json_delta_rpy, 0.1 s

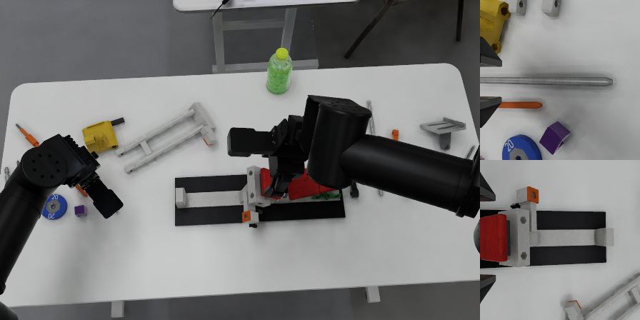R 489 -57 171, 1 27 -96, 100 -2 0, 74. L 563 372 61, 27 22 -94, -63 78 0, 33. Camera 154 25 1107, 37 -2 -93, -6 -100 0

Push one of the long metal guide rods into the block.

{"right": {"position": {"x": 0.2, "y": 0.1, "z": 0.4}}, "left": {"position": {"x": 2.1, "y": 3.1, "z": -9.7}, "grip": 0.30}}
